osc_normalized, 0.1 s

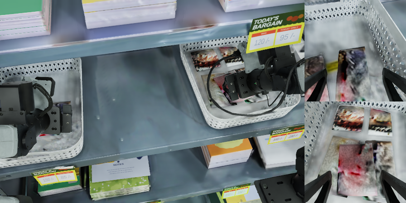R 307 -257 53, 64 12 -76, 18 -98 0, 82. L 305 256 50, 73 -17 -66, -22 -97 0, 94. Camera -205 86 695, 60 -12 -79, -19 -98 0

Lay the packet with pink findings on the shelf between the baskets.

[0.005, -0.001, -0.023, 0.002, 0.012, 0.002, -0.66, 0.000, 0.000, -0.029, 0.001, 0.015, 0.000, -0.89]
